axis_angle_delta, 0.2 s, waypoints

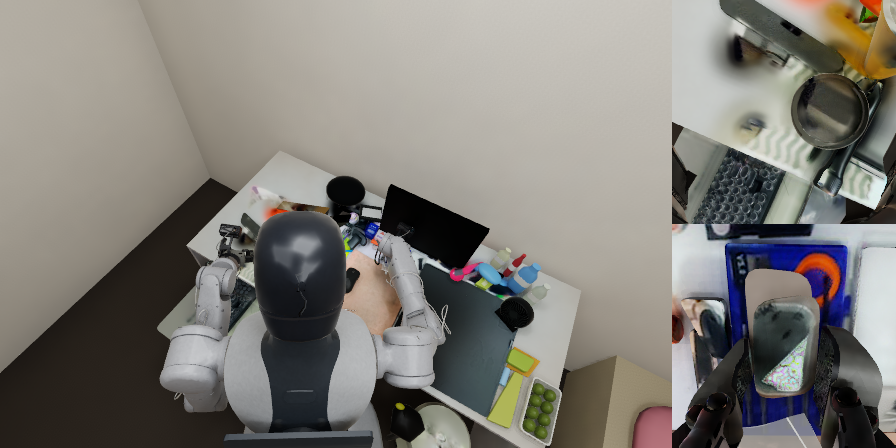R 522 -368 19, 37 -26 -89, -56 -83 1, 39. L 458 241 216, 80 -12 -58, -16 -99 -2, 121. Camera -194 -49 1342, 55 -4 -83, -3 -100 2

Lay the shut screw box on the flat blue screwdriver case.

right position: -0.1 0.1 -0.3; rotation: 0.34 0.85 0.40 0.5; gripper: 3.1
